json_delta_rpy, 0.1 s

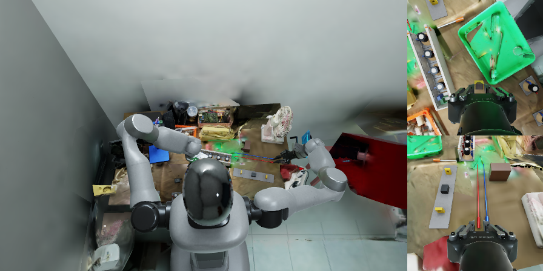R 417 -458 35, 14 55 -82, 97 -25 0, 20. L 375 59 100, 0 -1 -100, -84 54 0, 24. Camera -193 9 1502, 49 -1 -87, -6 -100 -2

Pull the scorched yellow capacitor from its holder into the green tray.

{"left": {"position": {"x": -15.5, "y": 0.5, "z": -3.2}, "rotation": {"roll": -0.1, "pitch": 0.0, "yaw": -2.1}, "grip": 0.00}}
